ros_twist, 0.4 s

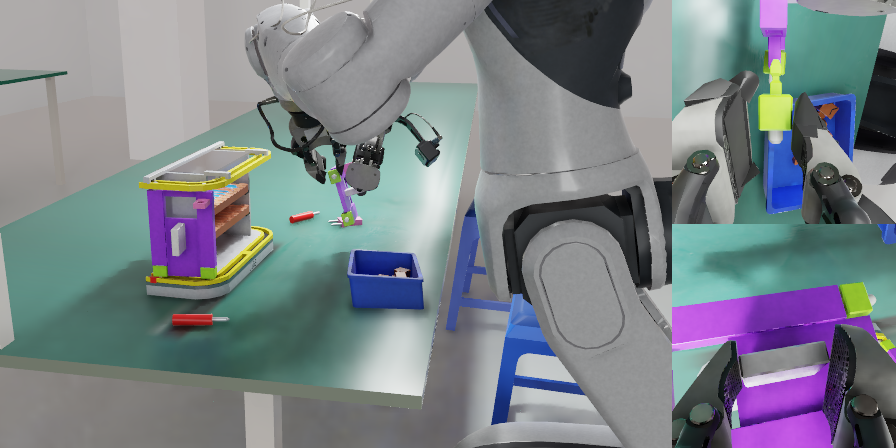R 268 -109 126, 13 41 -90, -21 90 38, 45. L 295 -16 179, -14 -51 -85, -93 -23 29, 16. Camera -28 1159 452, 25 -92 -29, -97 -26 0

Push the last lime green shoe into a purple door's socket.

right_twist: {linear: {x: 0.000, y: 0.000, z: 0.000}, angular: {x: 0.00, y: 0.00, z: 0.00}}
right_gripper: {position: 0.000}
left_twist: {linear: {x: 0.007, y: -0.024, z: -0.006}, angular: {x: 0.05, y: 0.02, z: -0.02}}
left_gripper: {position: 0.000}
